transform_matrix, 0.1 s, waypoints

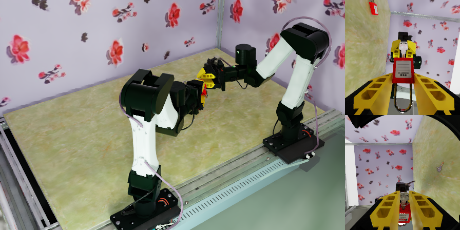R 289 -109 185, 36 93 -6, -1 -6 -100, 17. L 217 -62 191, 39 -92 -2, 10 2 99, 38. Camera -653 644 900, 67 -45 -59, -56 -83 0
right matrix: 0.932 -0.013 0.363 0.289 -0.363 -0.060 0.930 -0.109 0.009 -0.998 -0.061 0.185; gripper: 0.017
left matrix: 0.915 0.104 0.389 0.217 0.389 0.021 -0.921 -0.062 -0.104 0.994 -0.022 0.191; gripper: 0.038

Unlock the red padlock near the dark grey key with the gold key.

right matrix: 0.929 -0.022 0.369 0.287 -0.370 -0.062 0.927 -0.110 0.003 -0.998 -0.066 0.188; gripper: 0.002
left matrix: 0.917 0.102 0.386 0.217 0.386 0.023 -0.922 -0.062 -0.103 0.995 -0.018 0.191; gripper: 0.000
